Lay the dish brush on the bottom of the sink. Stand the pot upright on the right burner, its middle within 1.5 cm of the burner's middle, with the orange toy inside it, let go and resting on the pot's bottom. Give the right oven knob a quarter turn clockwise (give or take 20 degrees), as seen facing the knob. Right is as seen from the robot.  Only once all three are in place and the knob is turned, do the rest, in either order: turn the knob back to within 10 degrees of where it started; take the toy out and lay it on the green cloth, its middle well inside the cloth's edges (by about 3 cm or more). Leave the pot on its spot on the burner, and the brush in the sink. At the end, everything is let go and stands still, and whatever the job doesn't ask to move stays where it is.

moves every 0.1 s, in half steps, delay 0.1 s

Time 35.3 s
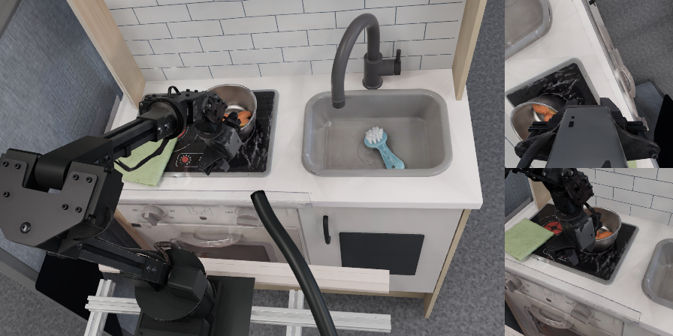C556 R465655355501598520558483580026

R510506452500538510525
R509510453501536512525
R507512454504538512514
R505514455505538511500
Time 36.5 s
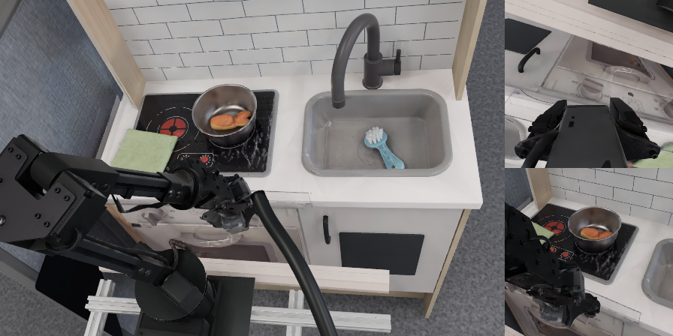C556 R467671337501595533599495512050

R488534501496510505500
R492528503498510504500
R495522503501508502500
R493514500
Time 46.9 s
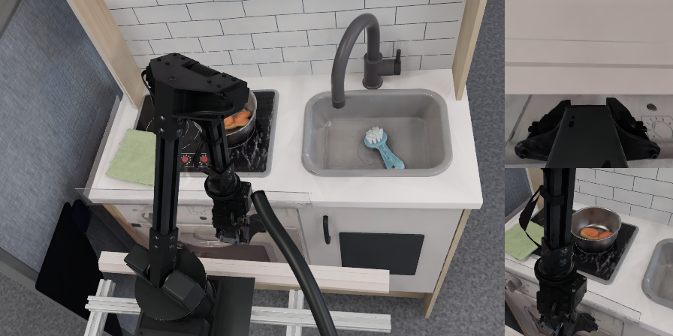C556 R465692343501594535599504489042

R494502502502500499508
R496498505
R497498507
R497498507
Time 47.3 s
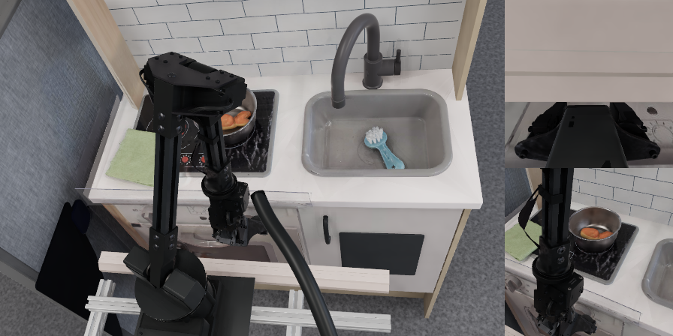C556 R465693342502594533599503487050

R498498504
hold
hold
hold
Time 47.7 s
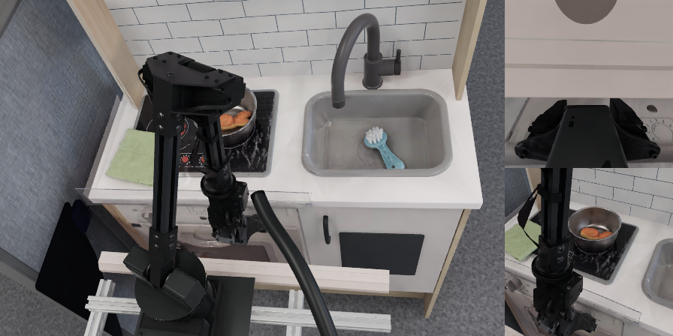C556 R465693343502594535599503488050

hold
R502472489
R503444476499500496500
R506430474497484492500
R506436481497472495500
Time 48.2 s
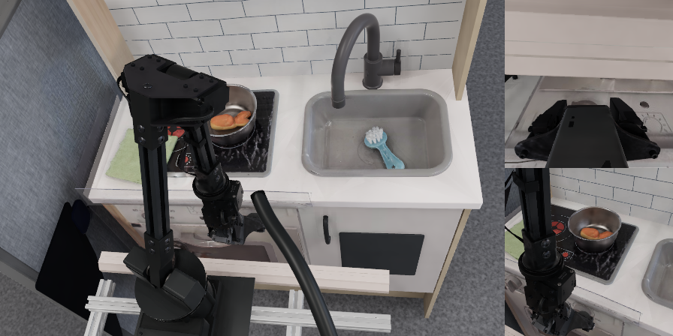C556 R464687341501594533600502492050

R516458491502482492500
R514468495503486493500
R511472495498488497500
R518476495496490491500
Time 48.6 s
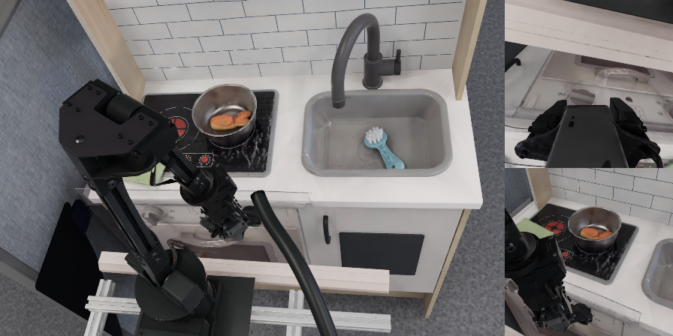C556 R463679338495595532600503506050

R522466500499484488500
R523466501500482490500
R521452495500474490500
R519440489498468489500
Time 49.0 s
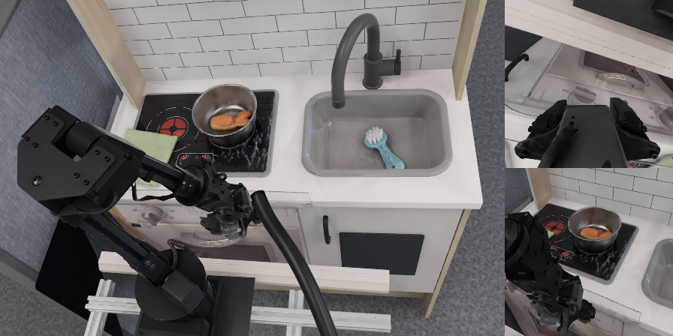C556 R465674336495596527598500519050

R518436502499466488500
R515440514499466488500
R510450525496464488500
R508458533495462486500
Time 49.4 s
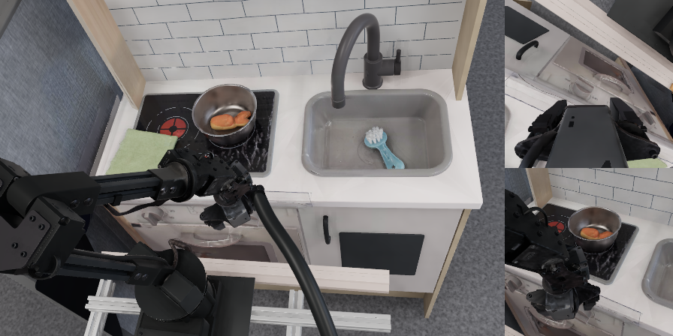C556 R467663336493597521591498542050

R505466545494462487500
R502472552494462487500
R498478557494460487500
R495484557490460490500
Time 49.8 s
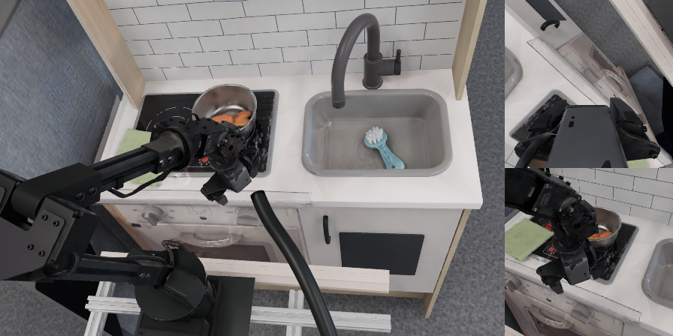C556 R468656345497599516577492563050

R495490559492458491500
R493494561495458493500
R492500562497458495500
R490504560495458496500
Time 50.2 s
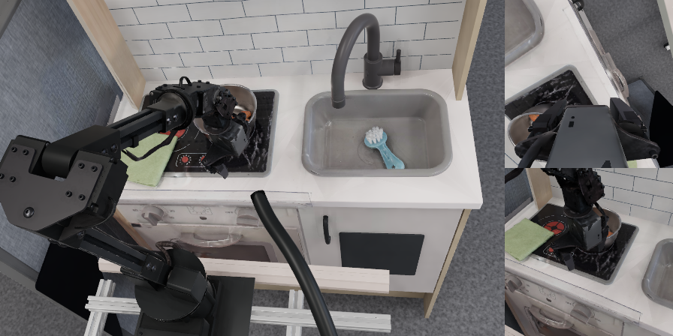C556 R466654356497599511557492582050

R492506562494458495500
R492506562495460493500
R490506560497458495500
R490506560497458495500
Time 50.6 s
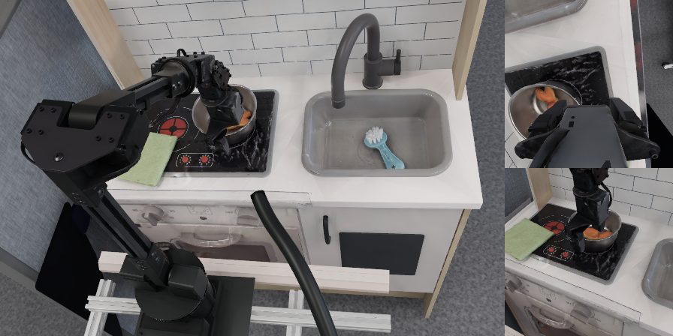C556 R464655369498600507532494595050

R493506556495464496500
R494504548497470495500
R496504539497474495500
R497502524498484497500
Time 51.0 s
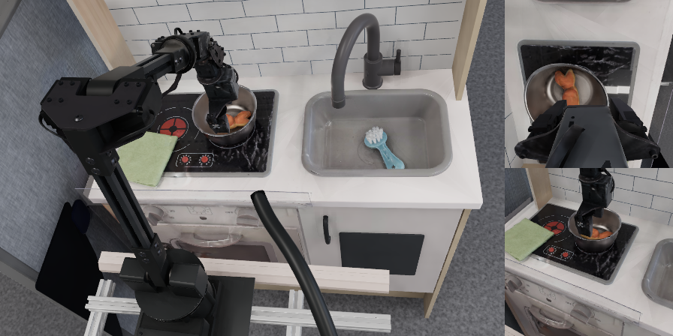C556 R462656379498600504509496600050

R499502520501486497500
R502500520501486497500
R500500522499488498500
R498500518498488497500
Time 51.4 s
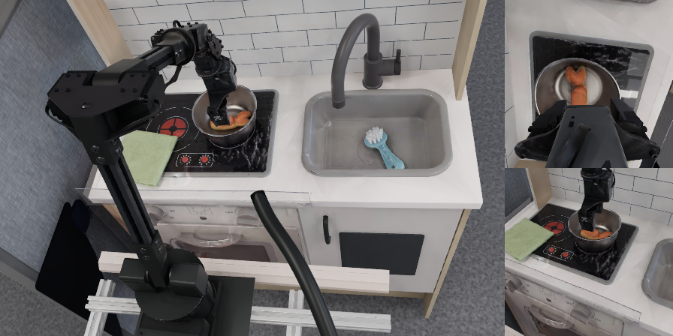C556 R461656383499600503500497600050

R500500517501488497500
R500500517501488497500
R501500516499488496500
R502500513501492497500
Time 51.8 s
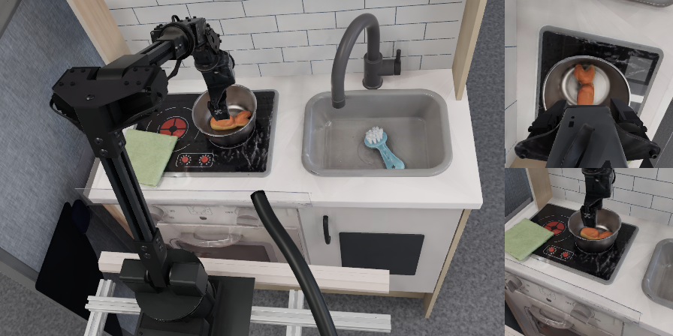C556 R461656386499600502493498600050

R502498506
R502498503
R502498503
R505498504
R505498504
hold
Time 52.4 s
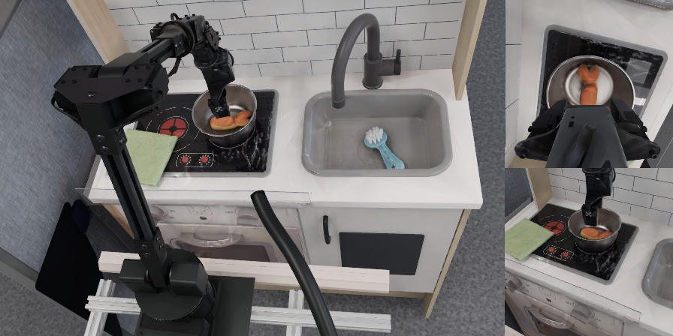C556 R461657387500600502490498600050

hold
hold
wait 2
R502526496
R503554493
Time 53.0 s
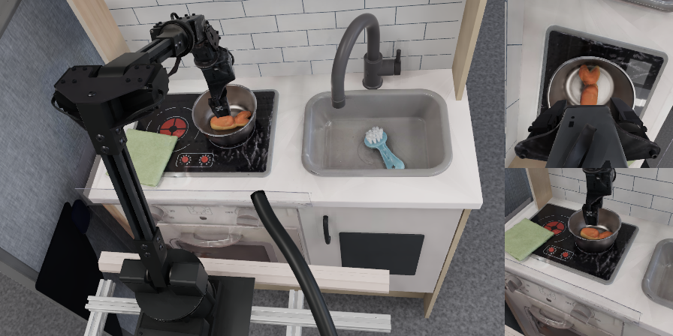C556 R461657387500600502490498599050

R504566495
R503570491
R503554493
R502542492
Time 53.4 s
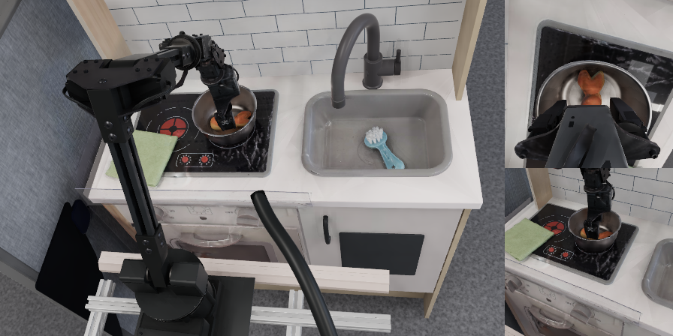C556 R461668387500600502489498599050

R504522495500500500460
R502510496500500500460
R502504496500502500464
R502504496500502500482
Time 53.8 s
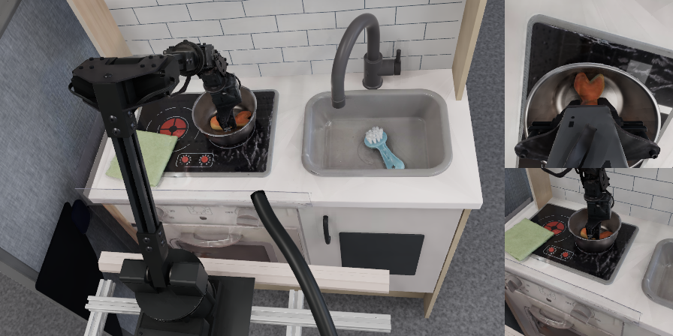C556 R461671387500600502488498599019

R505504497500502500482
R503504498500500500482
R503490498
R503472501
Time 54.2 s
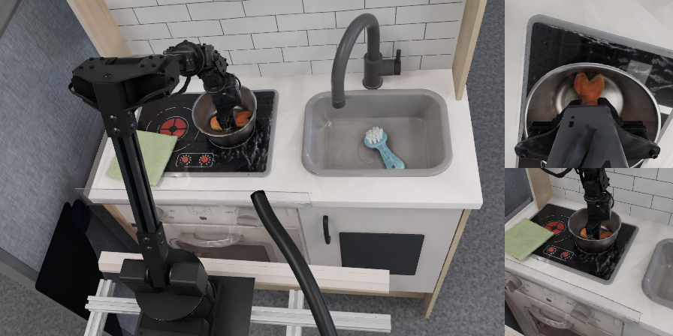C556 R461671387500600502488498599019

R502454506
R501444509
R502418513
R500398510
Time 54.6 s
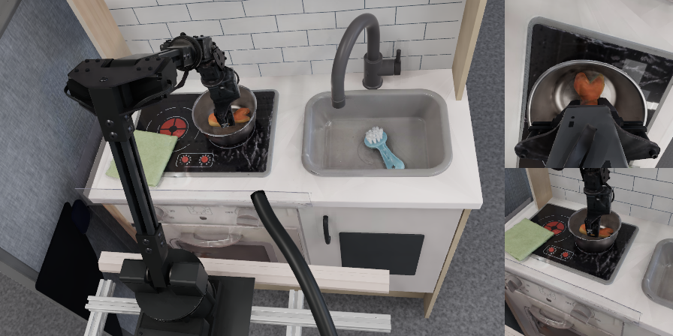C556 R461666386500600498488502599019

R500428510507500500490
R498466508
R498488504
R497492502
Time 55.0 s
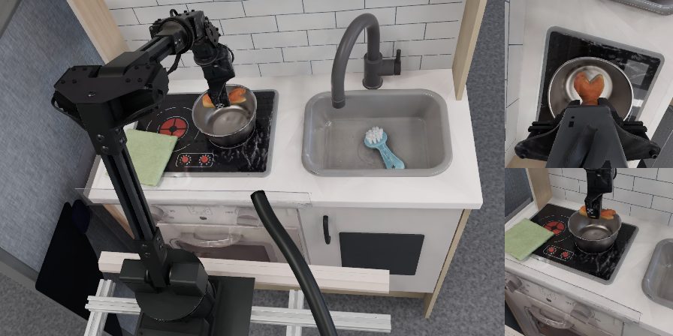C556 R461655387501600500489500599019

R497494502
R497494502
R499494503
R498496501
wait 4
R472502490
R443502481
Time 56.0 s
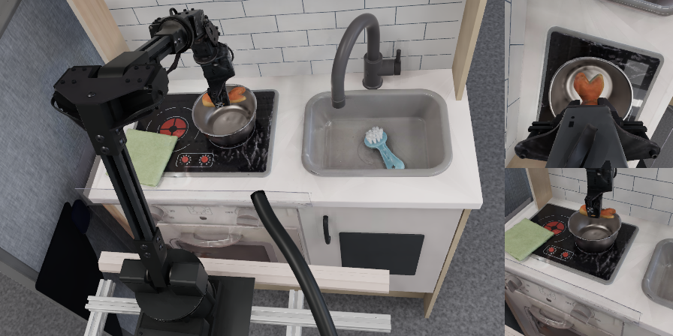C556 R461654387501600501489499599019

R426504473
R442508479
R443504481
R436502481
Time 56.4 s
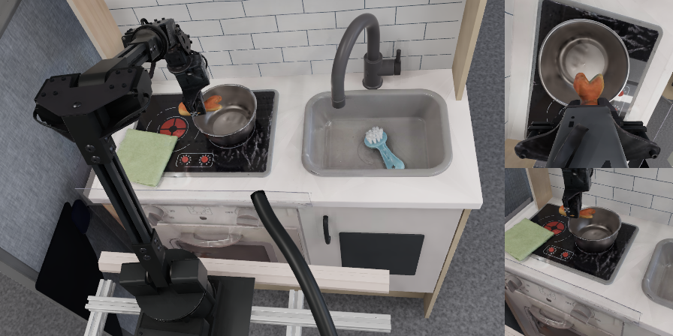C556 R450654383500600500489500599019

R425502476
R423504476
R424504475
R424504475
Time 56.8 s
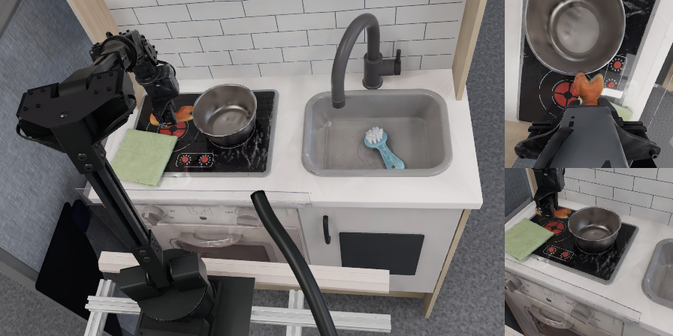C556 R437654379500600500490500599019

R424514475
R426526473
R434530475
R459542482
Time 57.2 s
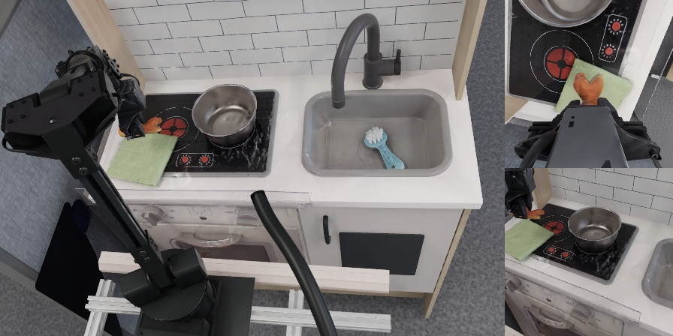C556 R423655375499600503489497599019

R482552488
R495554489
R496544491
R497536492
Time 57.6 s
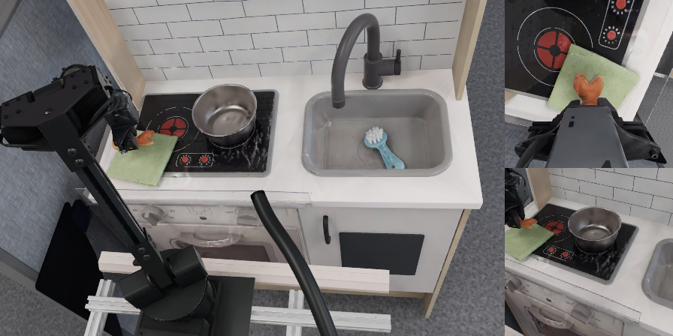C556 R419662374499600503488497599019

R497528492
R498524494
R498524494
R500526493
